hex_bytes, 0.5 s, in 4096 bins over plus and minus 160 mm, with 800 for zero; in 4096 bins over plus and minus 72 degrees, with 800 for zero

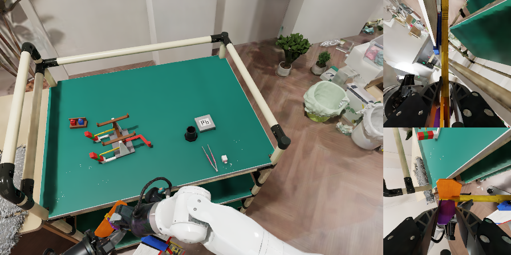R -194 698 175, -79 61 7, 59 79 -14, 35. L -190 753 178, 76 8 65, -58 54 61, 15. Camera 767, 1 82 58, 100 -1 0

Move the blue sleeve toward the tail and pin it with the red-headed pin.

84A8455EF7FB83E7DD69880A7F28018068007FFFFF
